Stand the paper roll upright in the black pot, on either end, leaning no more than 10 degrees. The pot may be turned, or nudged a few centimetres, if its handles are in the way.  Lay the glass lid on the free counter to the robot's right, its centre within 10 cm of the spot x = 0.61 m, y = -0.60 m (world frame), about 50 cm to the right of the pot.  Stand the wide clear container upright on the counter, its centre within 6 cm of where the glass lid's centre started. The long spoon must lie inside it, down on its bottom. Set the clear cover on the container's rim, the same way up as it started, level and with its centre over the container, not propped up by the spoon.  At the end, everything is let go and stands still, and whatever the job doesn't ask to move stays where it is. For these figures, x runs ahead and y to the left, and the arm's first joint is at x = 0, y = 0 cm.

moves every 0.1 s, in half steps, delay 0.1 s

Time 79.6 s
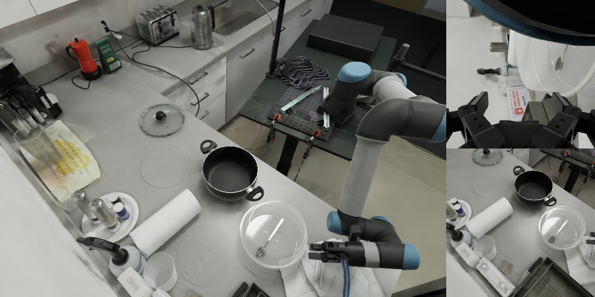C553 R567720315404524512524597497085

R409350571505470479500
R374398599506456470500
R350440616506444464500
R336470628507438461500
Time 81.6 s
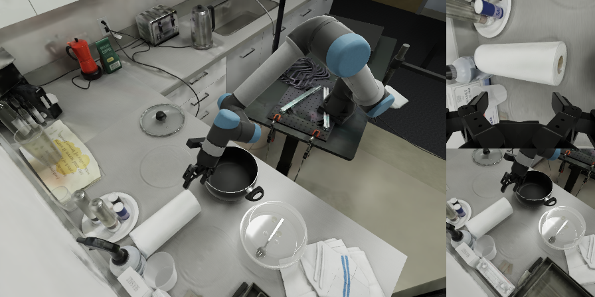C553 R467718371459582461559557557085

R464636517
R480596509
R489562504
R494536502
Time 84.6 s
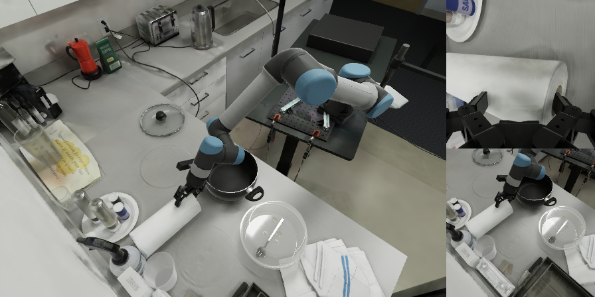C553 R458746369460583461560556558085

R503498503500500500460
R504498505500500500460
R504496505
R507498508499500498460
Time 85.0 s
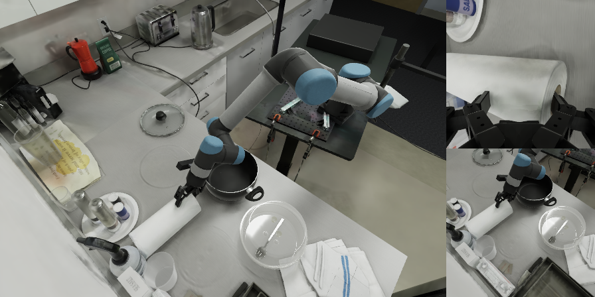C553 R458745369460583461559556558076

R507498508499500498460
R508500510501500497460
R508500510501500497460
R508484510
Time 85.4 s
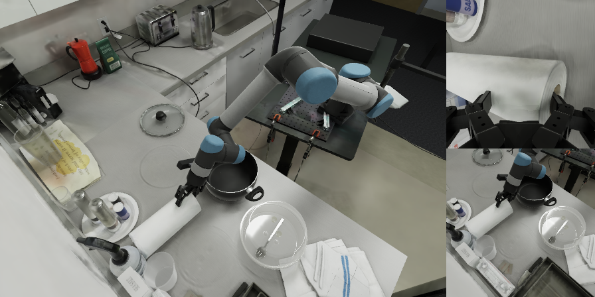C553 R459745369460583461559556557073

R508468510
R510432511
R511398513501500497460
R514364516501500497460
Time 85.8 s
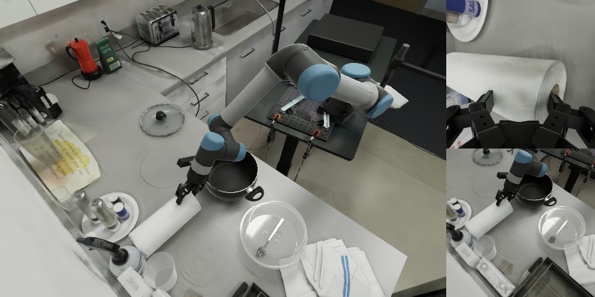C553 R460737370460583461559556558061

R515338518501500497460
R516322520501500497460
R516312520502500499460
R521308524503500497460
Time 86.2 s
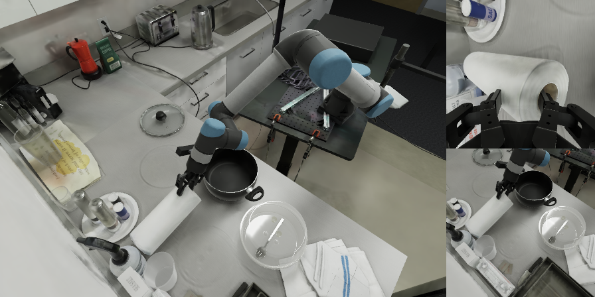C553 R461717371460583461560555558041

R528306526506500494460
R540308534512500487461
R550312544518500481464
R564316553527500473467
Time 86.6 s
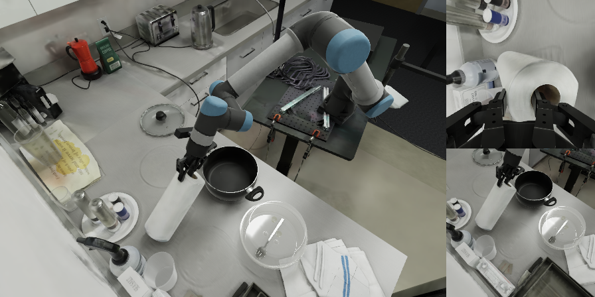C553 R465698374464586464562551560031

R576320562533500467469
R590328572539500460469
R601334578544500456469
R615352588545500454490
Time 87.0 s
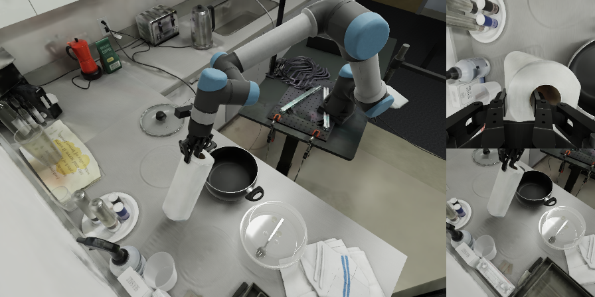C553 R474678382477595477568532565031

R626366597546500456490
R632402601538500463490
R635434602531500469490
R617464587520498480490
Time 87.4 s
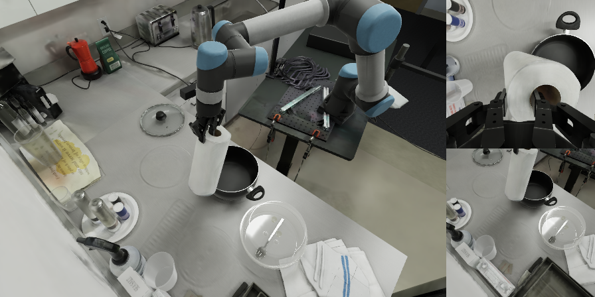C553 R488665393495600494572507569031

R596486572512498487490
R565496551506500494490
R539500533
R522498520
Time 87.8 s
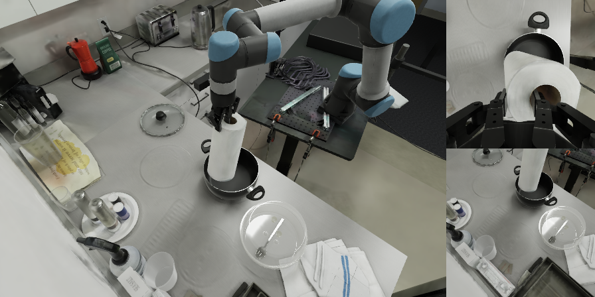C553 R499663401500600500572500569031

R510496511
R505496507
R502496506
R501496504
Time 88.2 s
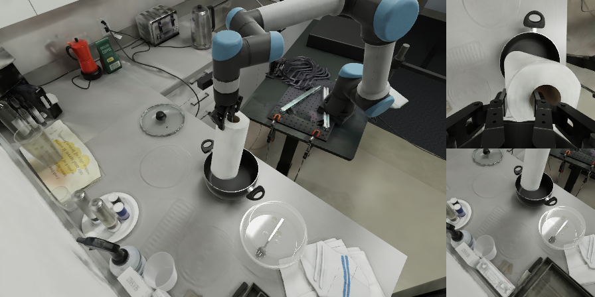C553 R500663402501600500572500569031

R501496502
hold
hold
hold
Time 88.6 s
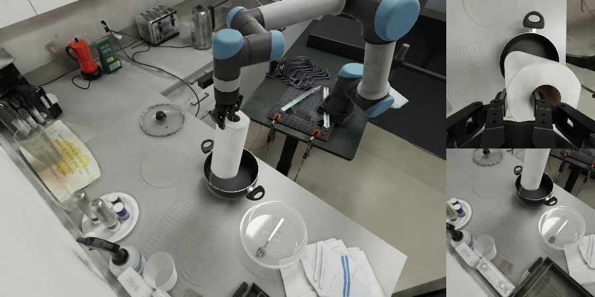C553 R500663402500600500572500569031

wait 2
R499518503504498494490
R498536505507498489490
R497576510512498481490
R496608512514498474490
R496636512515500476490
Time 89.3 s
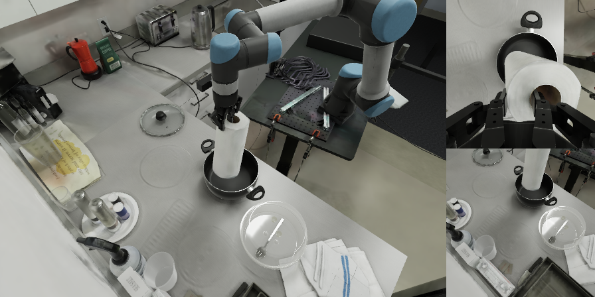C553 R500670403507600504571493570031

R496654512513500478490
R496648508509500484490
R499638504507500489490
R501608504504500492490
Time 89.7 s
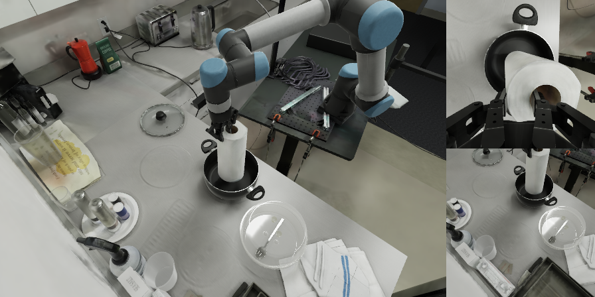C553 R500685404513599508571485569030

R501584502
R503562501
R501548502
R503534501
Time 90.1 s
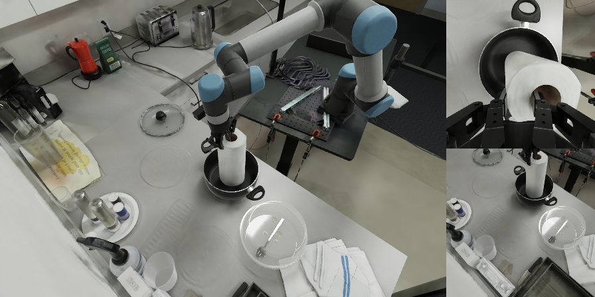C553 R500694404515599508570483569030

R503526501
R503518501
R501514502
R500510500
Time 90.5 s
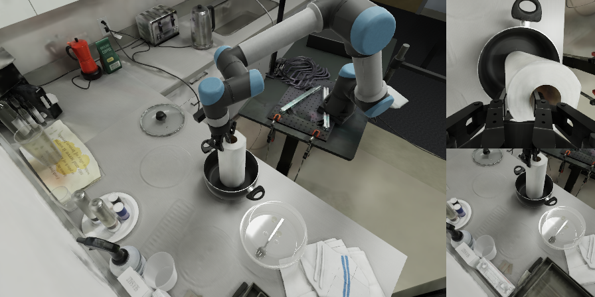C553 R500696404515599508570483569030

R500510500
R500508500
R500506500
hold
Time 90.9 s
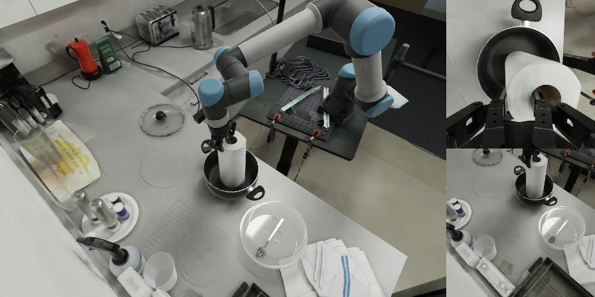C553 R500697404515598509570483569030

hold
R497508497500500500540
R493514492500500500540
R489522487500500500540
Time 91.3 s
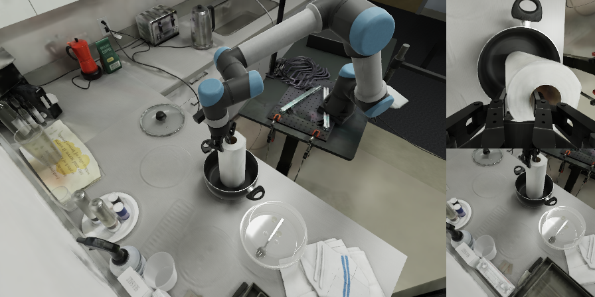C553 R499697404515599508570483569030

R485530482500500500540
R488528483500500500540
R488520483500500500529
R491494486500500500514
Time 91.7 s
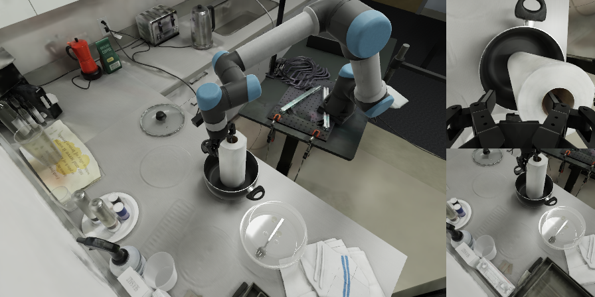C553 R498701403515598509570483569072

R492472490500500500510
R495436493500500500506
R498406494
R499382496
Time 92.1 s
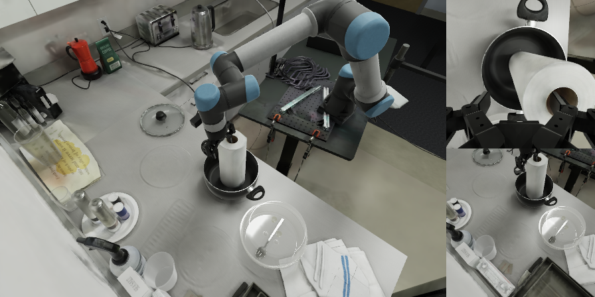C553 R497697402516598509570482569080

R499366496
R501376496
R501392497
R501422497
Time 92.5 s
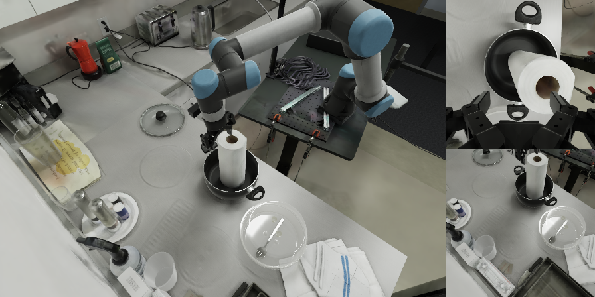C553 R497684402516598509570482569080

R501446497
R501464497
R501476497
R501482497
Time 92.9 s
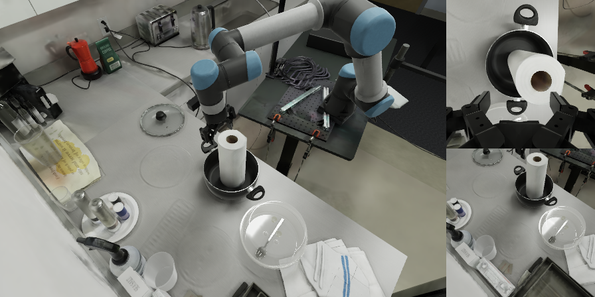C553 R497678402516598509570482569080

R501490497
R499496498
hold
R500504500
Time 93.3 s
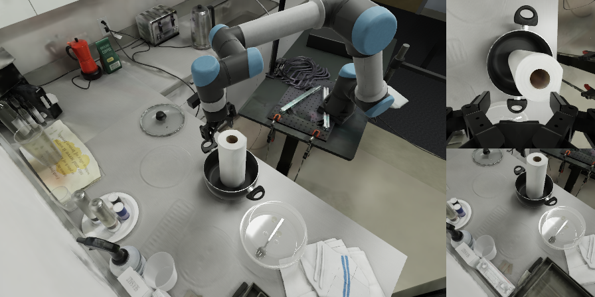C553 R497676402515598509570483569080

R500506500
R500506500
R500506500
R500506500
R500506500
R500504500
R500504500
R500504500
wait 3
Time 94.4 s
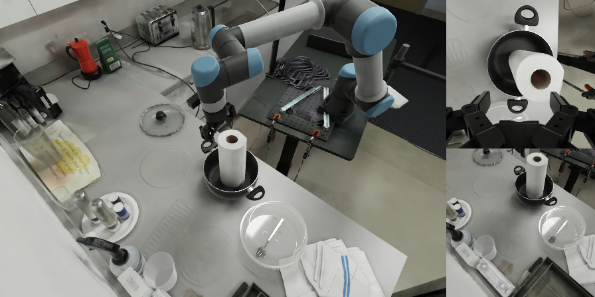C553 R497677402515598509570483569080

hold
hold
hold
hold
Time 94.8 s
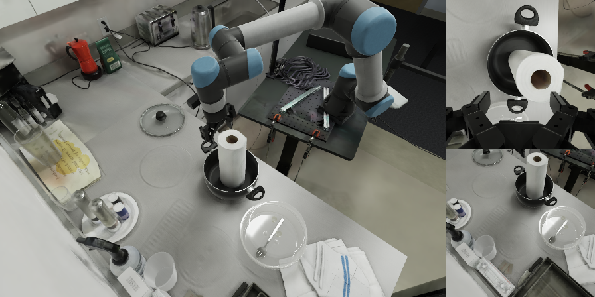C553 R497677402515598509570483569080

hold
hold
hold
hold
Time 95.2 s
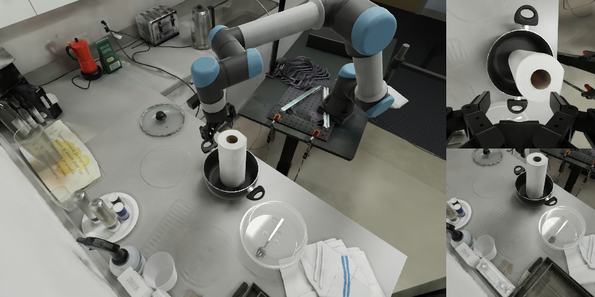C553 R497677402515598509570483569080

hold
hold
hold
hold
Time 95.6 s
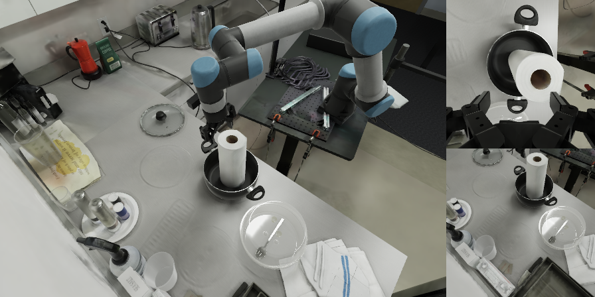C553 R497677402515598509570483569080

done
